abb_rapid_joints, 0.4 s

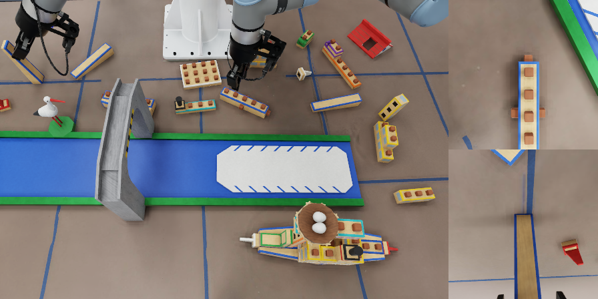R joints 11 -99 140 -130 90 -10, 190 -522 134, 0 -69 -72, 100 -1 1, 57. L joints -21 -122 -114 -78 -105 -134, 307 109 105, 1 0 -100, 86 -52 0, 50. Camera 845 -9 791, -42 7 -91, 8 100 5
T_ROB_R: MoveAbsJ [11.0,-99.2,139.7,-129.9,90.0,-9.7], vmax, fine, tool0;
T_ROB_R: g_MoveTo 56.9;
T_ROB_L: MoveAbsJ [-21.4,-122.4,-114.0,-77.7,-104.8,-134.0], vmax, fine, tool0;
T_ROB_L: g_MoveTo 50.4;

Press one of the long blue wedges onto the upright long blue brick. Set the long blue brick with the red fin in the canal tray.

T_ROB_R: MoveAbsJ [10.5,-99.5,137.8,-127.8,90.0,-9.3], vmax, fine, tool0;
T_ROB_R: g_MoveTo 57.4;
T_ROB_L: MoveAbsJ [-21.8,-121.3,-112.9,-79.7,-105.0,-133.9], vmax, fine, tool0;
T_ROB_L: g_MoveTo 30.9;
